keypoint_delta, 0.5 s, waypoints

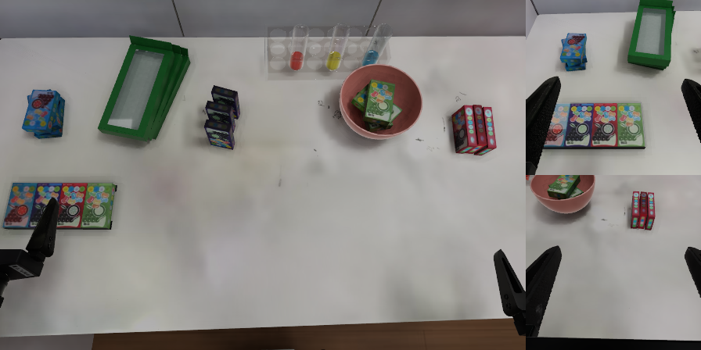R 346 434 28, -2 30 95, 100 0 2, 98. L -320 425 92, -2 28 96, 100 4 0, 98. Camera 622, 0 95 31, 100 0 0

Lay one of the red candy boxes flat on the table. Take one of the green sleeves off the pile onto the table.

R495501676548592468526617391 L512488679512578451512580467
